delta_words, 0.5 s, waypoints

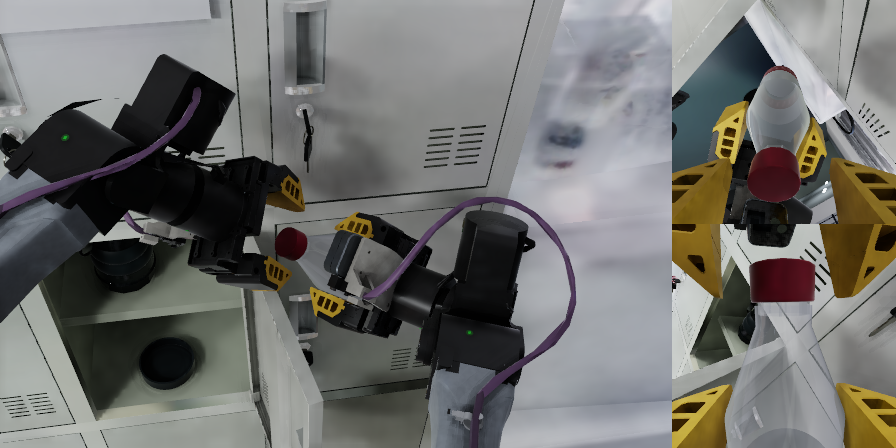R 18 618 501, -80 21 56, 36 -58 73, 61. L -31 568 489, 65 71 25, 15 -45 88, 59. Camera 1112, 3 74 67, 100 -3 0

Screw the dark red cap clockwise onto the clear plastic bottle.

R left 1 up 2 near 2 tipaway 0 close 40 L down 1 near 1 tipaway 0 close 59
